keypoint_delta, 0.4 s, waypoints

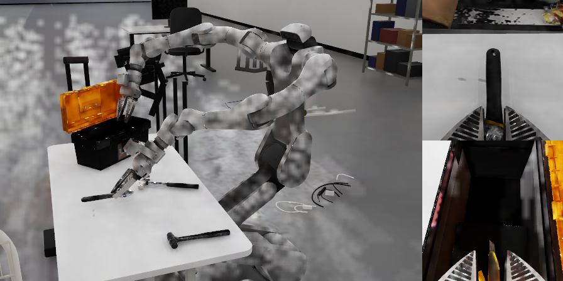R -422 662 2111, -22 87 -43, -89 0 46, 32. L -356 777 1554, -67 71 -24, -34 -1 94, 23. Base. Camera 824, 0 34 94, 100 0 0

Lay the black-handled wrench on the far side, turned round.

R501532501504500498496500502 L500515500508501479493501522 B500500500
